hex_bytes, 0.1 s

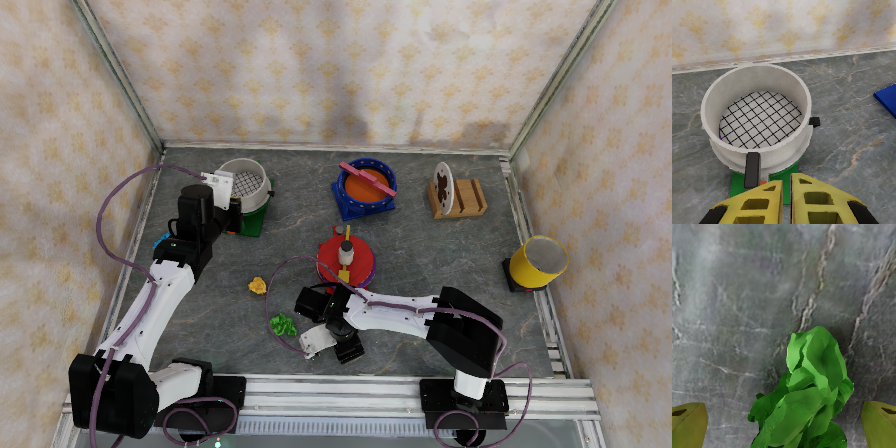R 33 976 234, 2 100 -1, -43 2 90, 72. L -227 768 504, 14 53 83, 99 0 -17, 0. Camera 995, 2 87 50, 100 -2 0

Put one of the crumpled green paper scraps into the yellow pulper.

800800800800800800368800800800800800800FFF
